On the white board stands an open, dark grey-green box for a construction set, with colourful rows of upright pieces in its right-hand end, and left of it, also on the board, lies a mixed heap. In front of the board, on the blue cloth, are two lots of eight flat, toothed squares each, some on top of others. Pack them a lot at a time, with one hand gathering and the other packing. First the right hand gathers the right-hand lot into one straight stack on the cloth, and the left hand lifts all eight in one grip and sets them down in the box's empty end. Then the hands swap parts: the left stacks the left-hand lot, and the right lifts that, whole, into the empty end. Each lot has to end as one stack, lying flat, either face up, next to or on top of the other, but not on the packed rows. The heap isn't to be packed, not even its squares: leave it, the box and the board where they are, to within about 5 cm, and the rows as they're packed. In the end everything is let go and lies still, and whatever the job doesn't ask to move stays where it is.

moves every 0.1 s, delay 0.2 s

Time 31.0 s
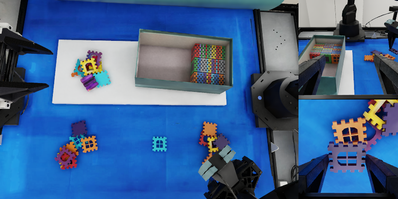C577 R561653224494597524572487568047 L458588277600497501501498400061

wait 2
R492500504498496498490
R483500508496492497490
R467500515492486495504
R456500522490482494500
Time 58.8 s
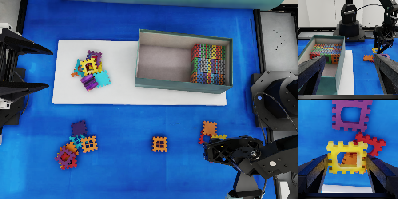C577 R564654244499599516401501489046 L458588277600497501501498400061

R499499498
hold
hold
hold
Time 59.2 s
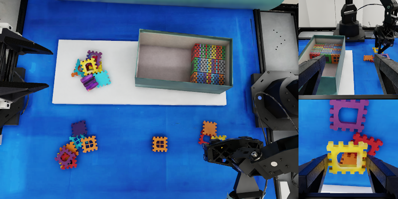C577 R564653244499599515401500489046 L458588277600497501501498400061

R494496500499507501500
R486493500497514502500
R473491502495528503500
R463491503493538503500
R457496505493545502500
R455500504493547501500
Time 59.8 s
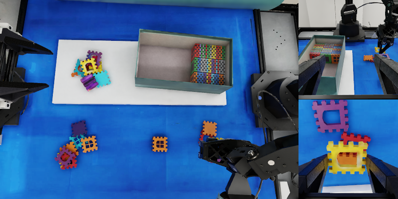C577 R558650242498599510401497510046 L458588277600497501501498400061

R453502504494548500500
R453503504495548500500
R453504505497548499500
R453504504498548499500
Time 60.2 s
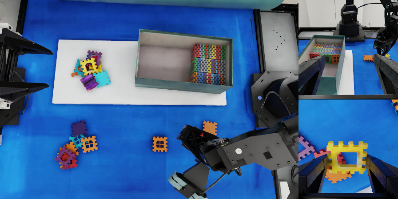C577 R542648242499600503422498563046 L458588277600497501501498400061

R453505505499547499500
R453505505499546500500
R464512505499535500500
R474519505500524500500
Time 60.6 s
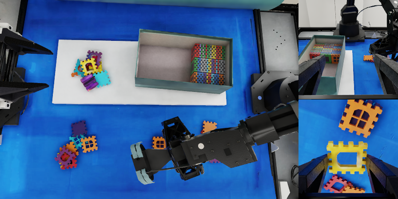C577 R526649241501600500471500596046 L458588277600497501501498400061

R486520504500513500500
R492516504500506500500
R496509504
R497505505
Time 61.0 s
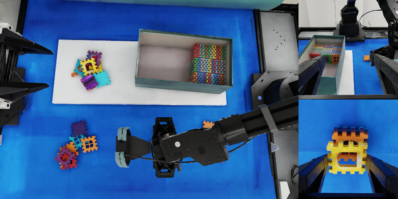C577 R519655241501600500498500600046 L458588277600497501501498400061

R497502505
R497502505
R497502505
R498501504
R499501502
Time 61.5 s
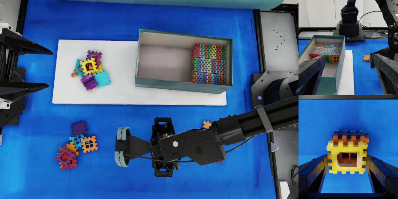C577 R518656242501600500498500600046 L458588277600497501501498400061

hold
hold
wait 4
R500499500500500500514
R500499500500500500513
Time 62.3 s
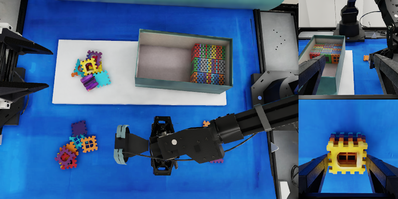C577 R518656242501600500499500600046 L458588277600497501501498400061

R501488500500500500508
R500475500
R516469505499501501500
R531466509497503503500
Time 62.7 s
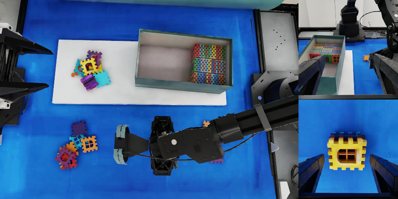C577 R518655242502600500499500600058 L458588277600497501501498400061

R550478516495504503500
R563491520494505502500
R569498522493505502500
R572501522493505502500
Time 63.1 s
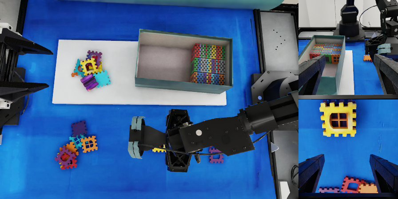C577 R529647246500600496503504600058 L458588277600497501501498400061

R568505520494505501500
R563508519494504501500
R544518511496502500500
R525526504
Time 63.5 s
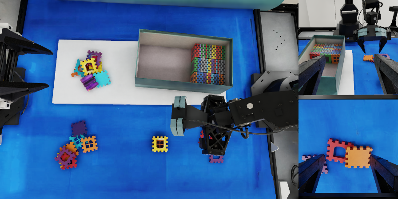C577 R551647254496599489510512599058 L458588277600497501501498400061

R512521500
R509513500
R508508500500499497500
R509507500500499497500
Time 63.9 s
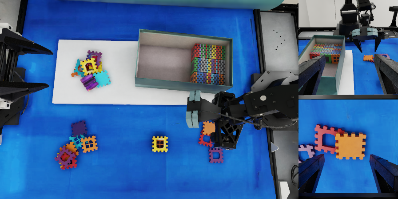C577 R558651256493599486512515598058 L458588277600497501501498400061

R508507500501499497500
R508507500501499497500
R506506500
R505504499
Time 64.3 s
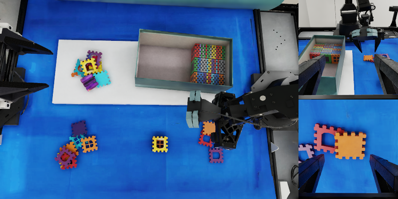C577 R559652256495599486512515598058 L458588277600497501501498400061

R502502499
hold
hold
hold
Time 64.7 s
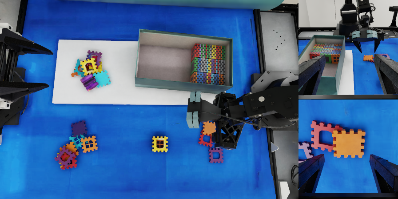C577 R560653256496599486512514598058 L458588277600497501501498400061

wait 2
R500514499
R500527498
R500526498
R499517498
R499508499
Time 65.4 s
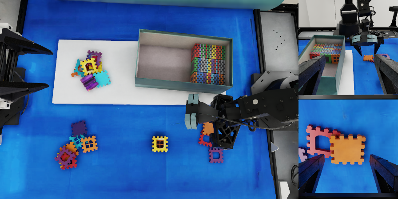C577 R560660256496599486512514598058 L458588277600497501501498400061

R499503500
hold
hold
hold
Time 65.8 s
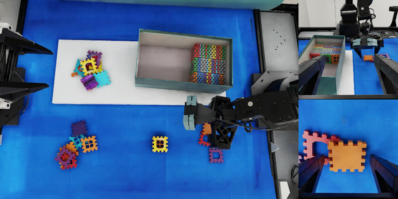C577 R559661256496599486512514598058 L458588277600497501501498400061

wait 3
R500502500501500500481
R500502500501499500481
R501501499500499500489
R501501499500500500493
R500501499500500500493
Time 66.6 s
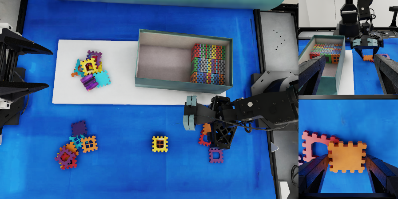C577 R559661256496599487512513598047 L458588277600497501501498400061

R500501499500500500493
R501499499
R501497500
R501493500
R501488500
R499479500
R497472501
R495478500
